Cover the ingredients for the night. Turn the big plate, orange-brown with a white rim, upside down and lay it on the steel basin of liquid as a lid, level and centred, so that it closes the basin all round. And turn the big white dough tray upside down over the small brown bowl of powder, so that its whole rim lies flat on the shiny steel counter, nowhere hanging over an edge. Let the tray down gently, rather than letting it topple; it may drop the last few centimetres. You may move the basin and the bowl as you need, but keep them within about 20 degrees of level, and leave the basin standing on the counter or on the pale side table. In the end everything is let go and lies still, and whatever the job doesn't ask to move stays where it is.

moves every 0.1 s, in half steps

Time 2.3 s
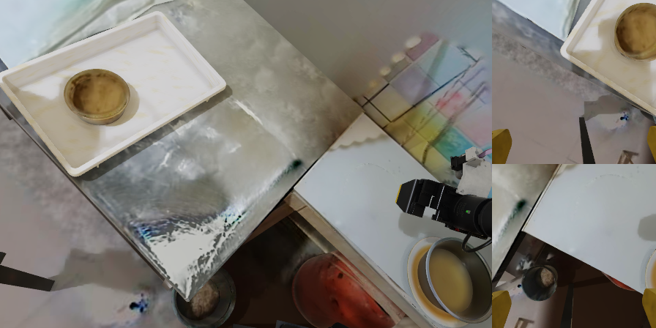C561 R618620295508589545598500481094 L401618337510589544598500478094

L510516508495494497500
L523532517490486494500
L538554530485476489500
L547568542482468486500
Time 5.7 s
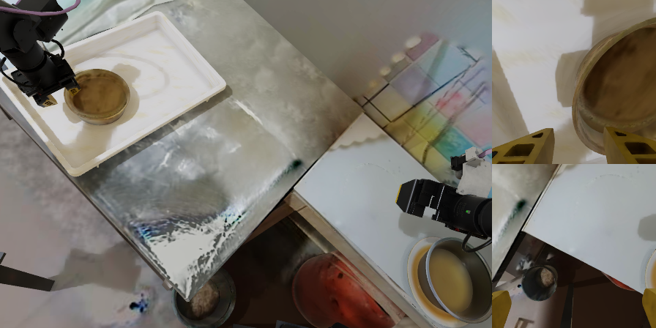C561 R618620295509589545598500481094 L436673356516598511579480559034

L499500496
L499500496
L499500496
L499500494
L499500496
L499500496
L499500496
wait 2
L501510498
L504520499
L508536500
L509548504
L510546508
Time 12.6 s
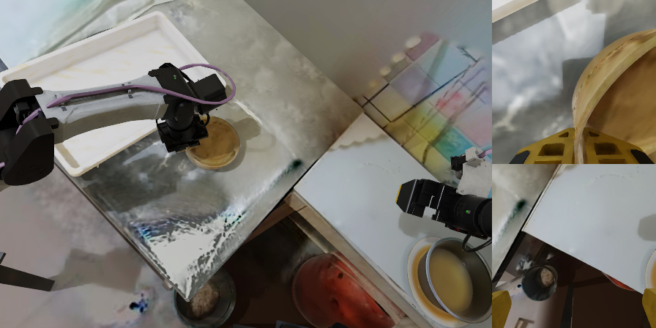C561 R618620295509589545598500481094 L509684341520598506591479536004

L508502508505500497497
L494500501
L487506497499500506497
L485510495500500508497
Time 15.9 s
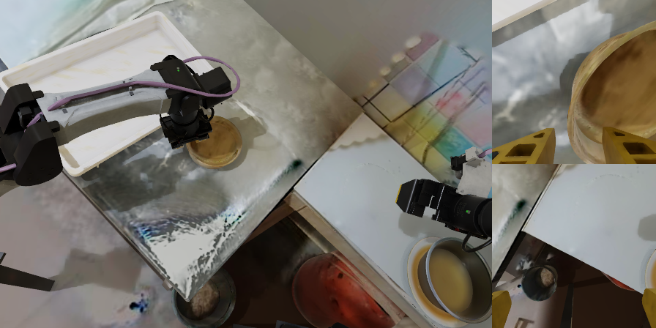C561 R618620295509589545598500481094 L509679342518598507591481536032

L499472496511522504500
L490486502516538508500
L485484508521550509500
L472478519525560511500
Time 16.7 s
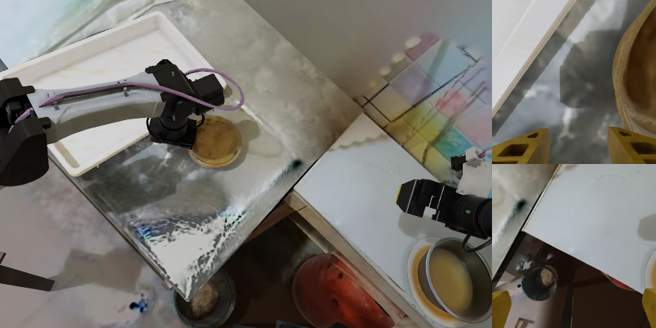C561 R618620295509589545598500481094 L500681341505599512599496490039

L469442561538574505500
L472442562538574505505
L475442561538574505500
L481448560538568505500
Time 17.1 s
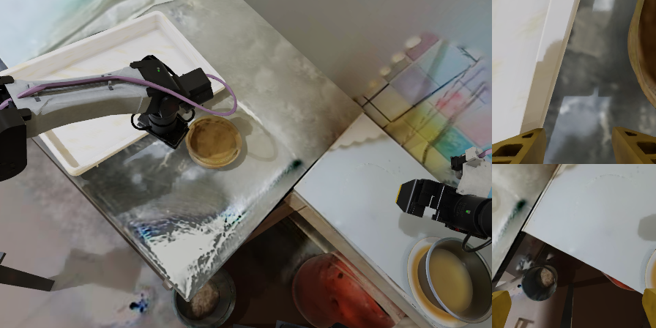C561 R618620295509589545598500481094 L494679345504598520589505454045

L479456560536560506500
L486462555534550504500
L501462541529544501500
L513462530524532496500
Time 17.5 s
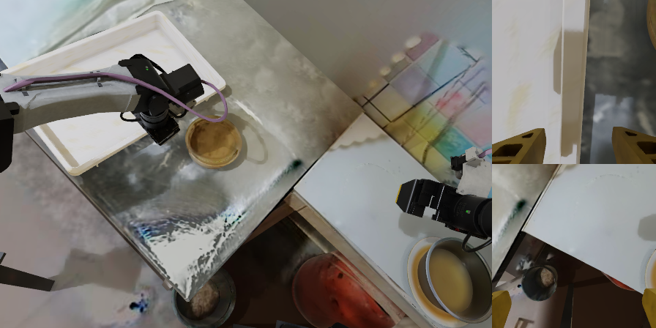C561 R618620295509589545598500481094 L489679350503596529573518434046

L516462525519522492500
L517458521516514488500
L515456521515508486500
L517452519513504485500
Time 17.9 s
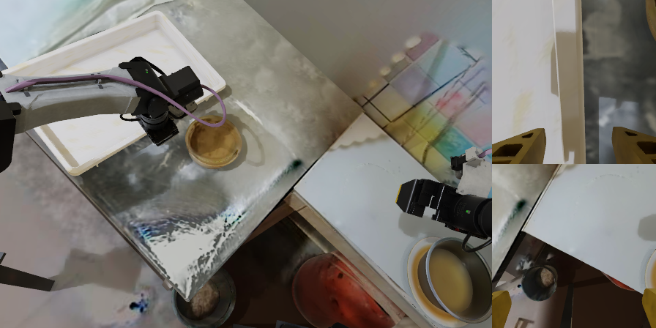C561 R618620295509589545598500481094 L489680350503595531566521428046

L515452519513502485500
L517450519513502485500
L517450519513502485500
L517450519513502485500
L517450519512502483500
L517450519512502483500
L516450517510500483500
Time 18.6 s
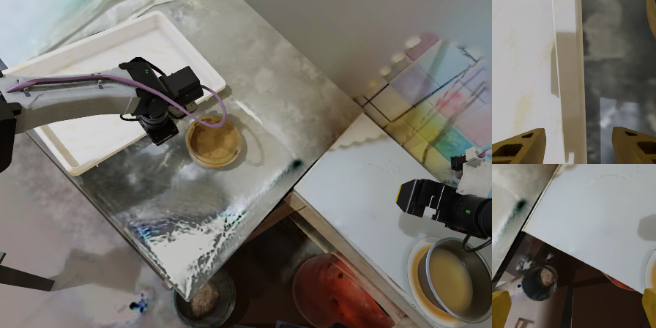C561 R618620295509589545598500481094 L489681351503595531565522427046

L516450517510500483500
L516450515510500483500
L516450515510502483500
L500500500500500500500
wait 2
L504496507
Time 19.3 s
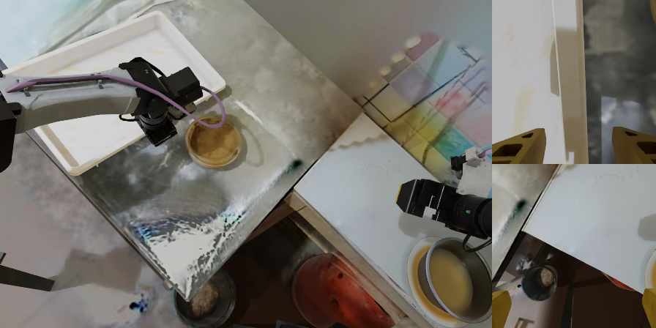C561 R618620295509589545598500481094 L488681350501595531565522427046

L506494509
L506496507
L502500501501500498500
L500500500500500500500
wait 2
L505500503
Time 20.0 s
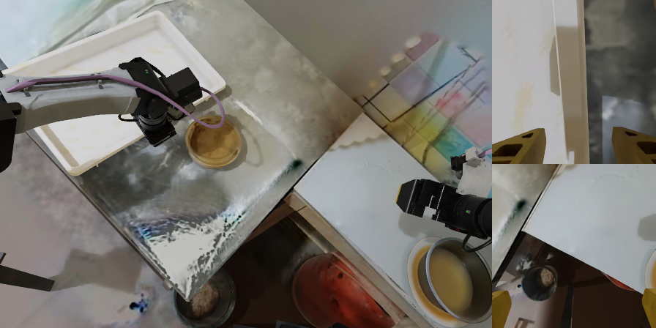C561 R618620295509589545598500481094 L487681350500595530565523427046

L507498503
L507498503
L507498504
L507498504
L507498503
L507498504
L507498504
L507498504
L507496504
L507496504
L507498504
L511484510506500492500
L516468517509500486500
L521460520510500483500
L524450525513500478500
L524448521513502478500
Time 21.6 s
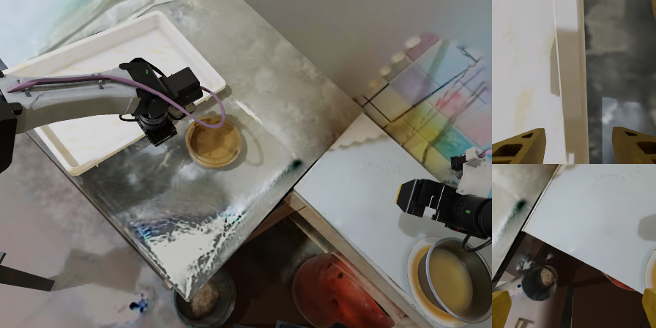C561 R618620295509589545598500481094 L488681350501595531565523427046

L523446519513502478500
L520448514510502481500
L517448512510502483500
L517450512508502484500
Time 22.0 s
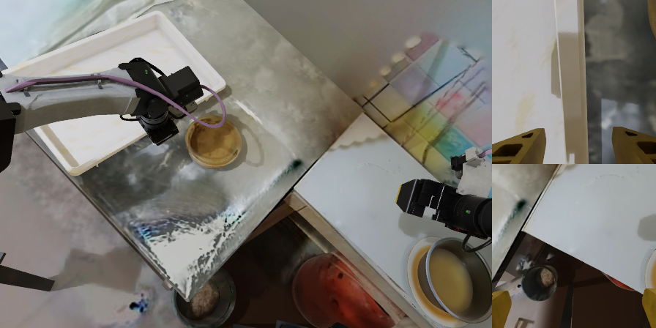C561 R618620295509589545598500481094 L489680351503595532565523428046

L517450512508502484500
L517452510509502486500
L517452510508502484500
L517450510508502484500
L515450513508502484500
L517452510509502486500
L515452511509502486500
L515452511509502486500
L515450513508500484500
L515450513508502484500
L500500500500500500500
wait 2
L501498504
L501496506
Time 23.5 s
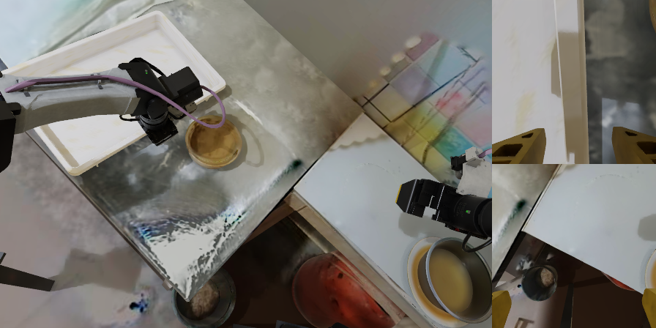C561 R618620295509589545598500481094 L488681351503595532565523427046

L503498503
L502500500500500500500
hold
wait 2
L503498503
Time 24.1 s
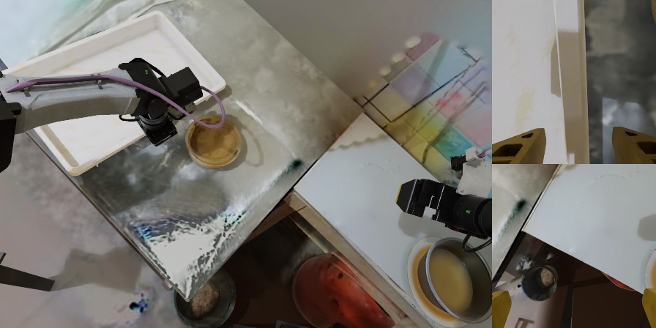C561 R618620295509589545598500481094 L488681351502595531565523427046

L503498503
L503498503
L503498503
L503498503
L503498503
L503498503
L505498503
L504498501
L504498501
L503498503
L503498503
L508486506504500493500
L512472509506500490500
L515462513507502486500
L518454514508502484500
L519452512508502484500
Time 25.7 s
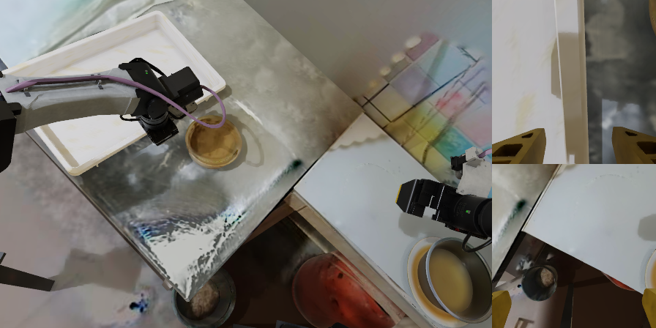C561 R618620295509589545598500481094 L489681351503594533565523428046

L517450510508502484500
L514450509509502486500
L514450507507502486500
L512452507507502486500
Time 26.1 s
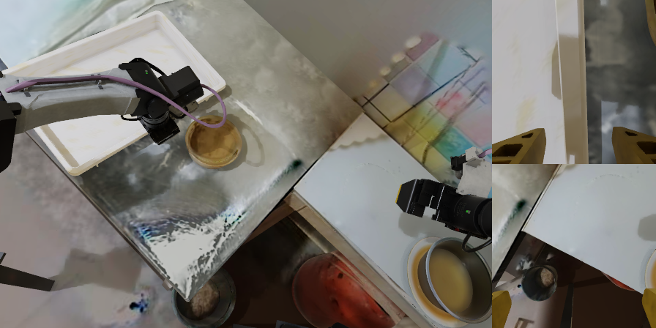C561 R618620295509589545598500481094 L489680352504594533565523428046

L512452505507502486500
L512452505507502486500
L510452506505502488500
L509454504505502488500
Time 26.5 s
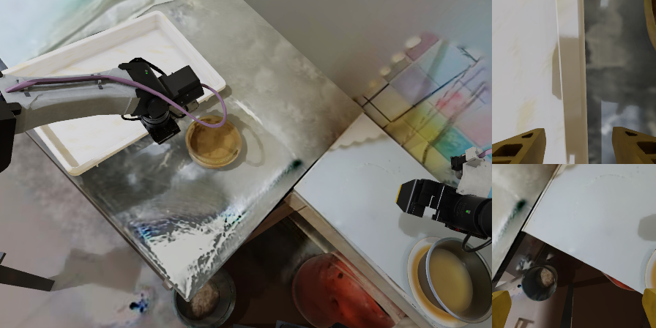C561 R618620295509589545598500481094 L490680352505594534566523428046

L509454504505502488500
L509454504505502488500
L509454504505502488500
L509454504505502488500
L507458504504502489500
L507470503502500491500
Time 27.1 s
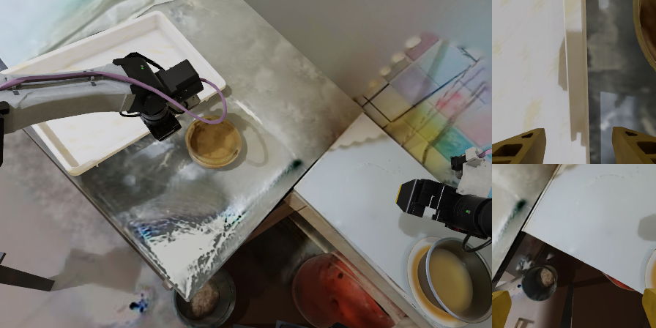C561 R618620295509589545598500481094 L491675352509593536566521428046

L503488503
hold
hold
hold
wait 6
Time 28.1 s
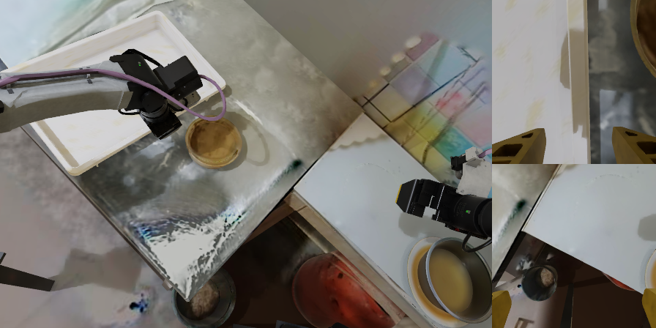C561 R618620295509589545598500481094 L491674353510593536566520428046

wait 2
L502504500
L497516503
L494530508
L490552509
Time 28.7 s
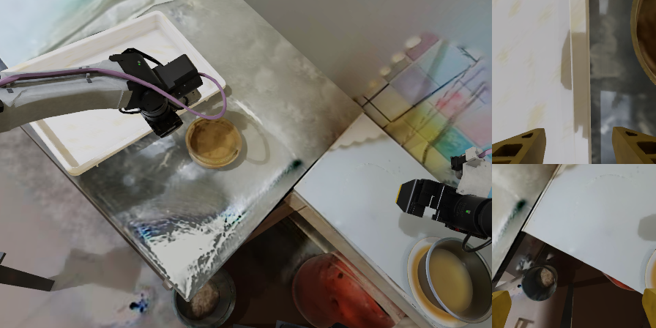C561 R618620295509589545598500481094 L491674354512592537567520429046

L483574506
L484578502497502505500
L490572500
L496558501
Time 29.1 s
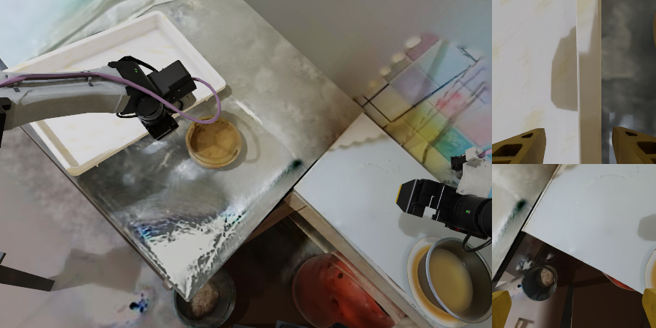C561 R618620295509589545598500481094 L490680355512592537568520429046

L495554497
L492550494496502507500
L490548492496502507500
L488546491494502510500
